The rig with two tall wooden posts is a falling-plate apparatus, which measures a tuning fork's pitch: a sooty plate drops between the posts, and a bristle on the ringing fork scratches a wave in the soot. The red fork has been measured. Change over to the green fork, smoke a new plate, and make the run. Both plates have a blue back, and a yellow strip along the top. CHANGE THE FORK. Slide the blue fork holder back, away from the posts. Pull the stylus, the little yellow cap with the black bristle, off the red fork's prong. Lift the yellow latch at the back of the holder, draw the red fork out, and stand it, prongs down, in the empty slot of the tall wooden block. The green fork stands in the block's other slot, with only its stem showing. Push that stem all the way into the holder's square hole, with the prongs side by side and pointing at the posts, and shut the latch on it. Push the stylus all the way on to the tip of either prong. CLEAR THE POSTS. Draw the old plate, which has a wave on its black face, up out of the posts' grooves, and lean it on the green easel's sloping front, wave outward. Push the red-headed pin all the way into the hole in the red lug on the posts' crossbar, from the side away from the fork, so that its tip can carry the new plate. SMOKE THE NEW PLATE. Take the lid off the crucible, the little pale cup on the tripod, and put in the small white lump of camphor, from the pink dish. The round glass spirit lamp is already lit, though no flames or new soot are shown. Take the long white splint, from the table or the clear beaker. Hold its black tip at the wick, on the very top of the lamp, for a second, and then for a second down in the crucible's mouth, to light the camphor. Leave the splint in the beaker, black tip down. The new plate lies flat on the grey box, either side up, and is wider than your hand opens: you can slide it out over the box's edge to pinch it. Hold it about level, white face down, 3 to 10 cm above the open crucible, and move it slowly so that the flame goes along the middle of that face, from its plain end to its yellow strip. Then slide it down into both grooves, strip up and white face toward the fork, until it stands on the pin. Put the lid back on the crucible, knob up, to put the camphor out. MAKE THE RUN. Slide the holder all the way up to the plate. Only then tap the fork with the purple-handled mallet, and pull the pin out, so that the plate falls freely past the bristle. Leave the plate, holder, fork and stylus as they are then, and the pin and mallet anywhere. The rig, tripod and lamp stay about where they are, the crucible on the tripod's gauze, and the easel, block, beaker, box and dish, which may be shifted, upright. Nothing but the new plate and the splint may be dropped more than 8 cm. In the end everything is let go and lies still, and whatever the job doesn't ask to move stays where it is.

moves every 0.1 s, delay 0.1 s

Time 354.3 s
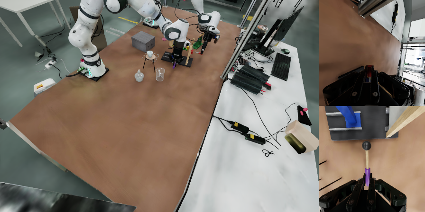C554 R551697503497600494594501465016e449571493 L613683537470568433477426437016e572606678

R491527486505500498490 L512508524515505492490
R493531489505500498490 L512508530519506490490
R497527493505500498490 L512507530518505491490
R501530498504499498490 L515507533520505490490
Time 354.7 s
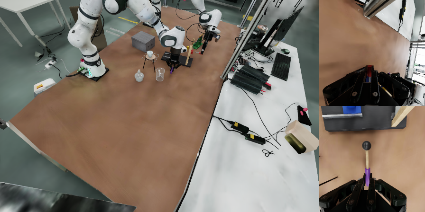C554 R546705497498600497594501465016e450572490 L615684541475579444469439428016e569603676

R506532501503499498490 L516508537522506489490
R509529504503500498490 L516515541525506488490
R510525504502500498490 L517518542526506487490
R511517503 L515525542527506486490
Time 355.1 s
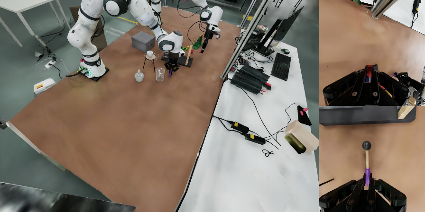C554 R544712498498600498594501466016e451574489 L617687549483591463459459418016e565601672

R511510502 L514530541527506486490
R512506502501500498535 L513534541527506487490
R512505501501500498535 L514535540527506487490
R512505501501500498535 L514539535522505489490
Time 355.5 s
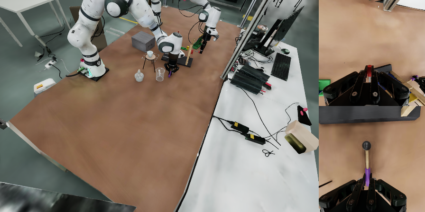C554 R544713498498600499594501466024e452575489 L618694557493598484452483414016e561603667

R512505501501500498526 L515544528518503491490
R511491501501500499513 L514545522512502495490
R509476501 L515543519509501497490
R505462501 L515533516506501499490
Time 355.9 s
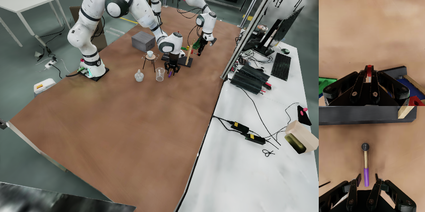C554 R548710498501600499594499466050e451574489 L618706561499600496449496414016e558608663

R500452501 L516524515505501499490
R495444501 L515515513504501499490
R493441500 L514509512504502498490
R491456500 L513506512504502498529
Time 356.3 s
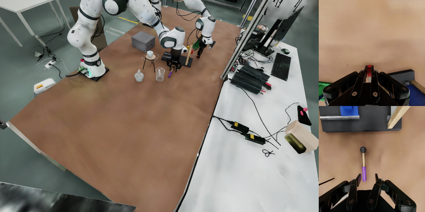C554 R550697498501600499594498465050e448570489 L618709561498600496450496413016e558612663

R490473500 L513506513504502498529
R490488501 L512506513505502498529
R489497501 L512507513505502499520
R489499501 L510506512504502499507
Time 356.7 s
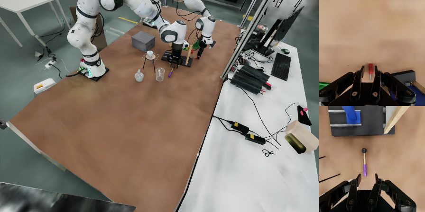C554 R550692498501600499594499465050e445567489 L620709562500600498450498413045e559612663

R491498500 L506505508503502500500
R494496500 L503503504
R496495500 L500501502
R498495500
